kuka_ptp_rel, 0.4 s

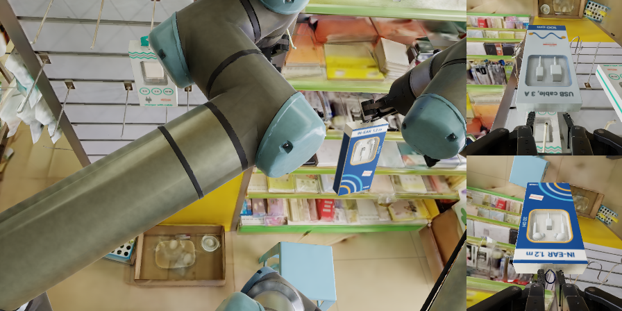R joints 47 -112 105 -96 -72 -52, 426 -378 1544, 36 8 -93, -21 98 0, 15. L joints 29 -87 76 -98 -62 -55, 509 -106 1624, 54 0 -84, 0 100 0, 34. Camera -4 -13 2081, 52 -11 -85, -6 -99 9

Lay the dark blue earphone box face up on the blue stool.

R: PTP_REL {A1 0.15, A2 -0.12, A3 0.22, A4 -0.30, A5 -0.06, A6 0.12}
R: GRIP(0.0)
L: PTP_REL {A1 0.49, A2 0.25, A3 -0.02, A4 -0.50, A5 -0.12, A6 0.52}
L: GRIP(0.2)
